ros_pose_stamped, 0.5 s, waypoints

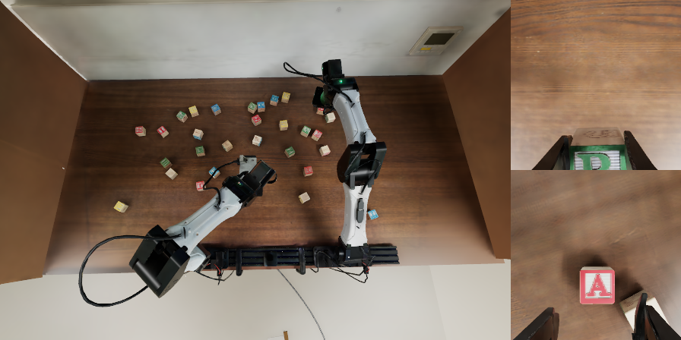R 578 -230 84, 38 -11 -92, -26 -96 1, 47. L 257 77 92, 41 2 -91, 2 -100 -1, 30. Camera 38 53 933, 30 0 -95, -1 -100 0
right_pose: {position: {x: 0.5782, y: -0.2296, z: 0.0844}, orientation: {x: 0.971, y: -0.129, z: 0.199, w: 0.030}}
right_gripper: {position: 0.0471}
left_pose: {position: {x: 0.2571, y: 0.0768, z: 0.0917}, orientation: {x: -0.977, y: -0.006, z: -0.211, w: 0.009}}
left_gripper: {position: 0.0297}

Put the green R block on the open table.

right_pose: {position: {x: 0.5782, y: -0.2295, z: 0.0843}, orientation: {x: 0.971, y: -0.129, z: 0.199, w: 0.029}}
right_gripper: {position: 0.0469}
left_pose: {position: {x: 0.2594, y: 0.0761, z: 0.0585}, orientation: {x: -0.978, y: -0.002, z: -0.209, w: 0.009}}
left_gripper: {position: 0.0000}
